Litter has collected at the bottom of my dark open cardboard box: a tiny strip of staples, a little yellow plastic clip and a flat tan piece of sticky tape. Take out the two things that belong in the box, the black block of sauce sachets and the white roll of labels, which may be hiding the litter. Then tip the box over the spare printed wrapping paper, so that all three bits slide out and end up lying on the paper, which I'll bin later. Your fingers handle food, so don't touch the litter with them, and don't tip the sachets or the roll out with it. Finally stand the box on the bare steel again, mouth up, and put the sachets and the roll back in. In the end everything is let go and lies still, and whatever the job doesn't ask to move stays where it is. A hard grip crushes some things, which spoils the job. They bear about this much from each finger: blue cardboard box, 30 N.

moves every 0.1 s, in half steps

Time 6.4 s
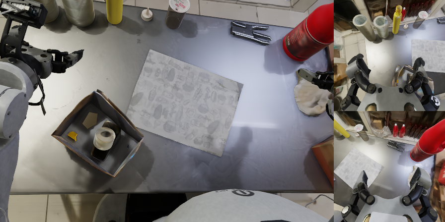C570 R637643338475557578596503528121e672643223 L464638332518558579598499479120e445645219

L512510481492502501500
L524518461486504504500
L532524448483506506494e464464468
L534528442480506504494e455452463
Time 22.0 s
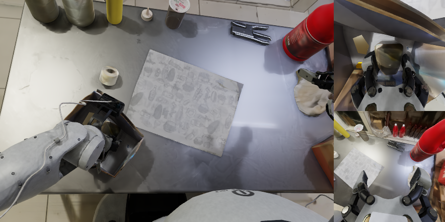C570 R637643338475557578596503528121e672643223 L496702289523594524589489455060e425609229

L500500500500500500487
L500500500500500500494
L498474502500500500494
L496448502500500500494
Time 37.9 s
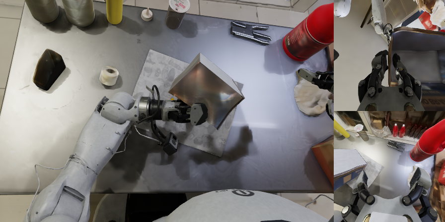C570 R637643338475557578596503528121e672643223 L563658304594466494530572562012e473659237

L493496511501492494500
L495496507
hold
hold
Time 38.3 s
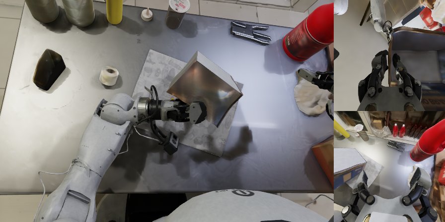C570 R637643338475557578596503528121e672643223 L562658305593464496530571563012e476660235

hold
L494476503488506503500
L491456505475512509500
L487446506469510514500
L486446502467508514500
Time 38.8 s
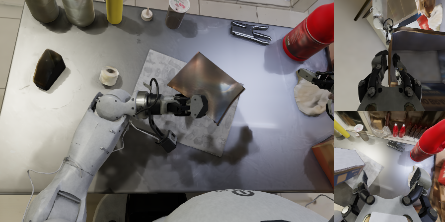C570 R637643338475557578596503528121e672643223 L560650307595470497528584546012e470658235

L478452503465504514500
L472462503466500516500
L460470505466496516500
L454476505465494514500
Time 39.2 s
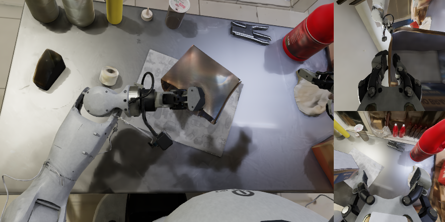C570 R637643338475557578596503528121e672643223 L554643308598480504518596522012e460654232

L444482506465492514500
L440484507466490516500
L434484508468488516500
L430480508467486514500
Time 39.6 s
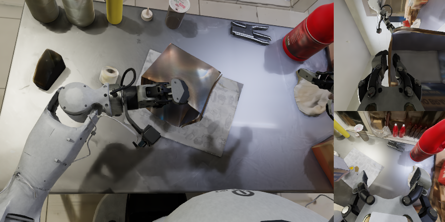C570 R637643338475557578596503528121e672643223 L542640310599493515508600498012e449648227

L428480508467486512500
L428478506469486512500
L450486506481490508500
L450490506481488506500
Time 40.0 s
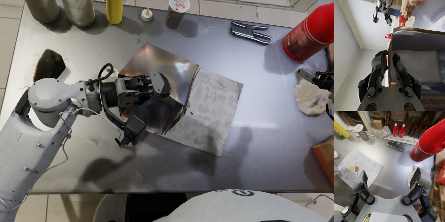C570 R637643338475557578596503528121e672643223 L530636311597502523503598479012e440640221

L438492507472484505500
L448494506481488506500
L448498506481488506500
L436498507472484505500
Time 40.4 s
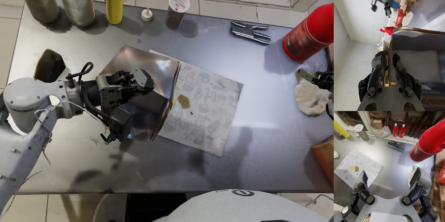C570 R637643338475557578596503528121e672643223 L519635312594510532503593463012e436635216

L448500506481486506500
L448506506480486504500
L436510505474482503500
L448508506482486504500
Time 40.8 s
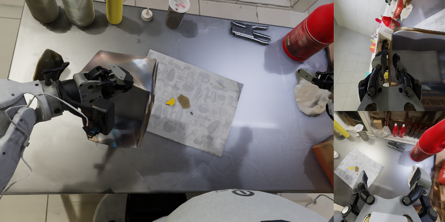C570 R637643338475557578596503528121e672643223 L507636313590518539505586449012e433630211

L450512506480484502500
L438516507472480501500
L450514506482486502500e484464482
L450518506482484502500e482460482
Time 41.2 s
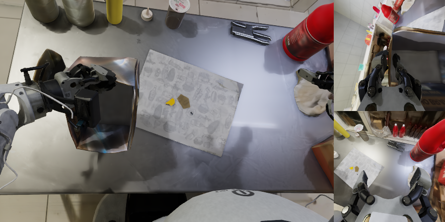C570 R637643338475557578596503528121e672643223 L498638314585524546511578438012e431626207

L440530505472478503500
L454524503480484502500
L454522505482484498500e490474487
L444530506475478497500e488466485
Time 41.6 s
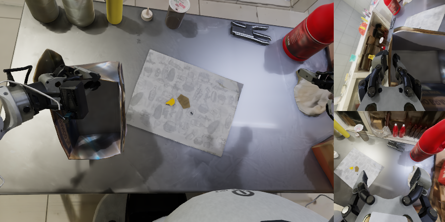C570 R637643338475557578596503528121e672643223 L488643315579531552521567429012e430621203

L456530505482484502500
L460532503482484500500
L448536506475478497500e493474489
L460528505484484498500e489464493
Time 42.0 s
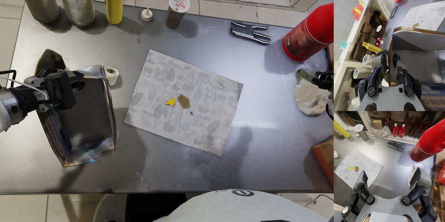C570 R637643338475557578596503528121e672643223 L479649317572538558531556423012e429618201

L462532502482484500500
L454540503475476495500
L446548504473470495500
L448550504473470495500e492472497
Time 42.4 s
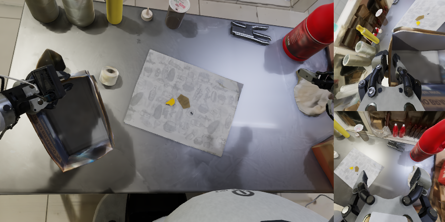C570 R637643338475557578596503528121e672643223 L470657317563546563547542422012e428615200

L456550503473470493500e488464501
L460558501471472495500
L468560498473472495500
L472560499475470493500
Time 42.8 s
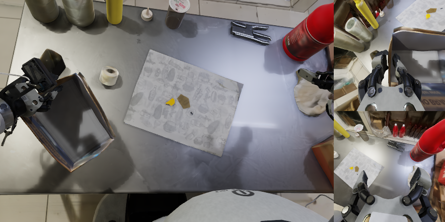C570 R637643338475557578596503528121e672643223 L462667318551555566565525428012e427611200

L480564498477470491500
L484564498479474490500
L492542497485484494500
L496534498492492497500
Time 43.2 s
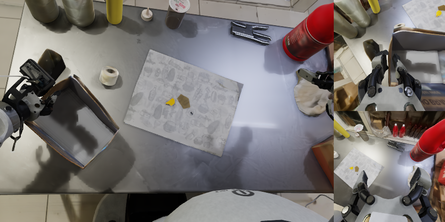C570 R637643338475557578596503528121e672643223 L459678318544560566577513437012e426611202

L498532500494494499500
L498534498494494499500
L498526500496494498500
L500522500
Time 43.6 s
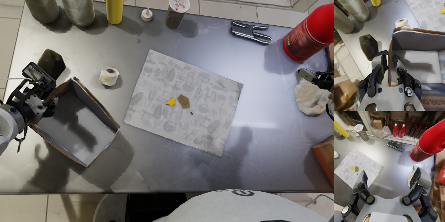C570 R637643338475557578596503528121e672643223 L459684318542562566579510440012e426611204

L500516500498498498500
L498514500
L498514502498496498500
L498514500
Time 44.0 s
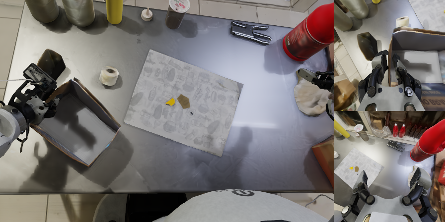C570 R637643338475557578596503528121e672643223 L459686318541562566581509441012e426612205

L500514498
L498508500498498498532
L500502500500498498532
L498500500500500500523
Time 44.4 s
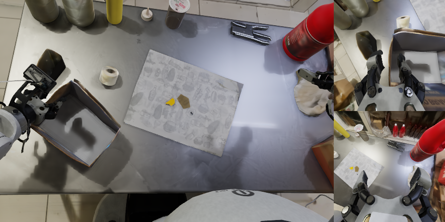C570 R637643338475557578596503528121e672643223 L459687318541562566581508442040e426613205

L500502500500500500506
hold
hold
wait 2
L500478498
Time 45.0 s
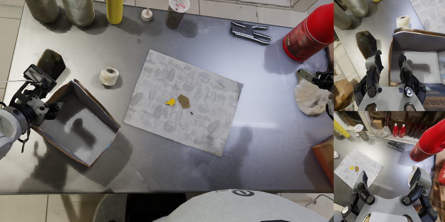C570 R637643338475557578596503528121e672643223 L459687318541562566581507442043e426613205

L502456498
L504432502496500504500
L504424500493498509500
L497436527488492516511
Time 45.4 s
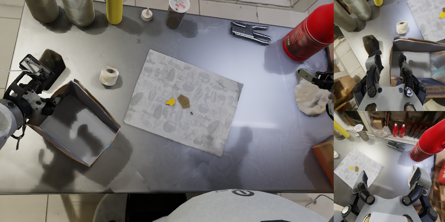C570 R637643338475557578596503528121e672643223 L458676318537567564583508444045e425606205

L489458548482488520511
L485478564481490524518
L480494569480492522512
L476504553484494520507
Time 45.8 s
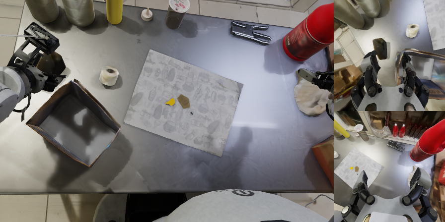C570 R637643338475557578596503528121e672643223 L455671331522579558586512450064e424584227

L477520547484494522512
L483530546482492518511
L488524550486494516507
L491518529491496511500
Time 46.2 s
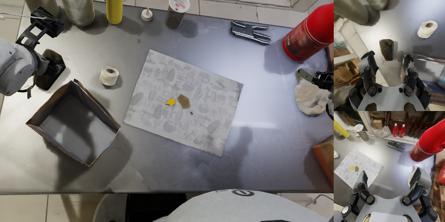C570 R637643338475557578596503528121e672643223 L452675339510586550587517454075e432573246

L494522515493498509500
L497526510491496507500
L499526510493496507500
L499520510495498507500
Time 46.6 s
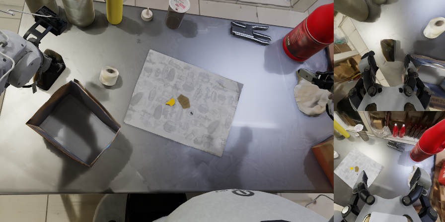C570 R637643338475557578596503528121e672643223 L451680341504589546587519455075e435573252

L499516506494498505500
L501514508496498504500
L501512506496498504500
L501512506
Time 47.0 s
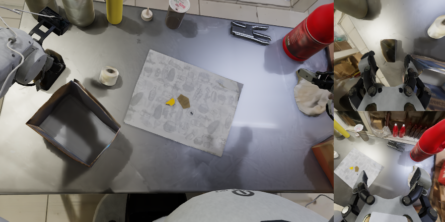C570 R637643338475557578596503528121e672643223 L450682343501590543587521456075e438574256

L501512506496498502500
L502510504
L502504504
hold
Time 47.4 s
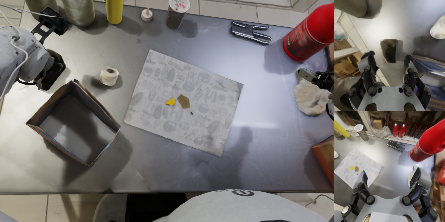C570 R637643338475557578596503528121e672643223 L450684343499591542587521456075e439574258

hold
L506500501
L506500501
hold
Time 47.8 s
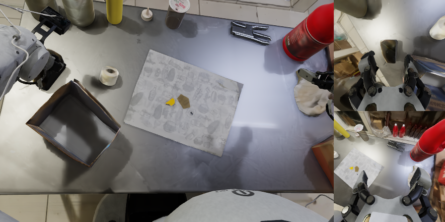C570 R637643338475557578596503528121e672643223 L450684343499591542587521456075e439574259

hold
hold
L500514504500496502500
L499530508500494502500
L495548507
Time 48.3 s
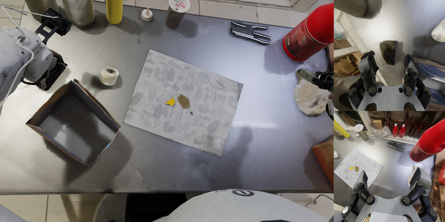C570 R637643338475557578596503528121e672643223 L450687344498591542588521458075e440576261

L489552505
L488548501
L492538503
L494530503
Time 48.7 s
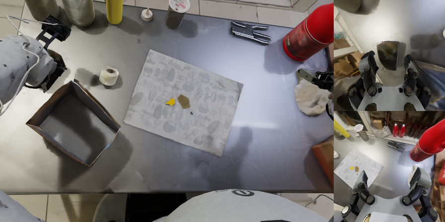C570 R637643338475557578596503528121e672643223 L448696345498591542588522458075e442581264

L494524503
L496520502
L498516502
L498514502
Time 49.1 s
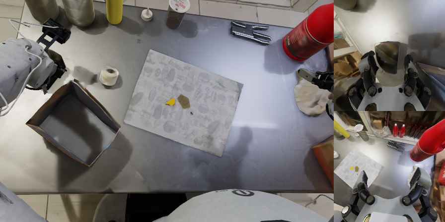C570 R637643338475557578596503528121e672643223 L448700345497591542588522458075e443584266

L498512502
L496512500e512500513
L498510500e514498513
L494506501500500502494
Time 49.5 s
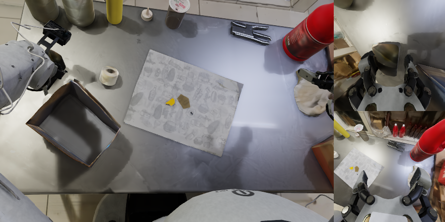C570 R637643338475557578596503528121e672643223 L448702346498591542588521458074e444584268

L496502502500500500494
L496502500500500500487
L498502500500500500487
L498500500500500500487
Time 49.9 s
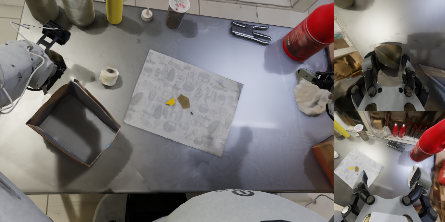C570 R637643338475557578596503528121e672643223 L447702346498591542588521459060e445585268

L500500500500500500487
L500500498500500500487
L500500500500500500494
L504476498500500500494
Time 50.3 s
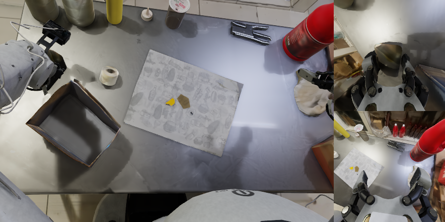C570 R637643338475557578596503528121e672643223 L447702345498591542588521458059e444583267

L507454495500500500494
L514416496502500500504
L518396496
L522384495
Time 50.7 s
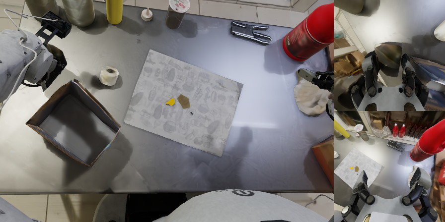C570 R637643338475557578596503528121e672643223 L450686343498591541588521458059e441574261

L523384491
L534404464502504500500
L543422441502506500500
L544452430
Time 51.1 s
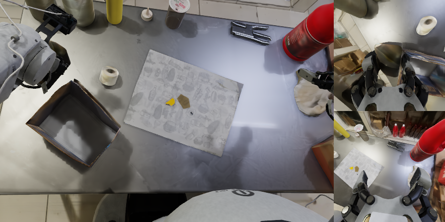C570 R637643338475557578596503528121e672643223 L457670335499591541588521456059e437565249

L539468437502504500500e469498437
L537480437502506500500e469508441
L539488435
L537492435
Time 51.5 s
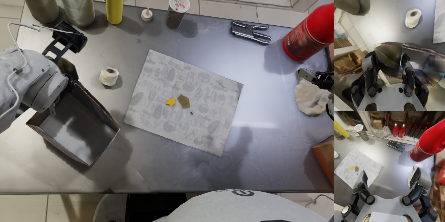C570 R637643338475557578596503528121e672643223 L464666322499591542586522454059e431566238

L535496436500504498500
L533506436
L531514436502504500500
L533520434500506500500
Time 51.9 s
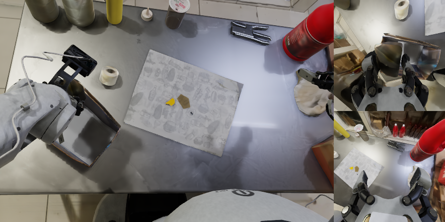C570 R637643338475557578596503528121e672643223 L470668309501591542585522452059e428569231

L519540458
L506560479500504498500e491534509
L496568486e492534517
L493570495
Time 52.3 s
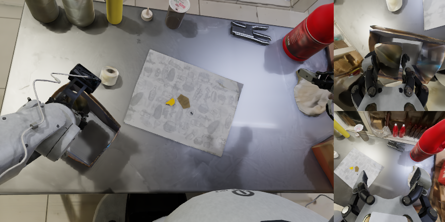C570 R637643338475557578596503528121e672643223 L472680304503591542584521450059e427574232

L489572505
L485570506
L490546501
L492536501
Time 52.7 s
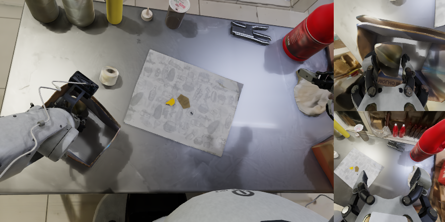C570 R637643338475557578596503528121e672643223 L469691305503591542584521450059e428577240

L495534507
L493534505
L494528503
L494520505
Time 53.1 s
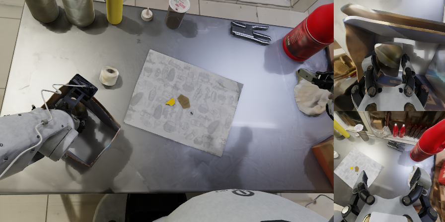C570 R637643338475557578596503528121e672643223 L468697305503591542584521450059e429579244

L494516505
L496512504
L498512504
L499512506
